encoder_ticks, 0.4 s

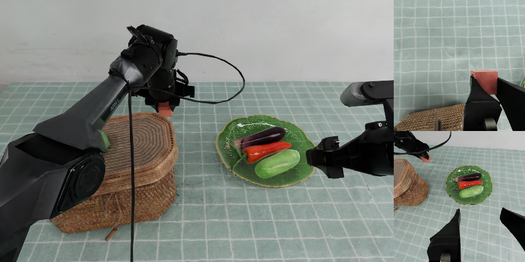R joints 22 65 -48 -4 35 13, 299 -193 208, 64 21 -74, 22 -97 -8, 78. L joints -24 143 -146 11 74 -24, 552 99 111, 42 1 -91, -1 -100 -2, 29. Camera 16 33 517, 74 -2 -68, -2 -100 1
2295,2785,1502,2000,2441,2192,78,1774,3679,386,2170,2886,1777,29

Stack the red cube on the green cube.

2295,2785,1502,2000,2441,2192,79,1773,3677,386,2172,2887,1777,19
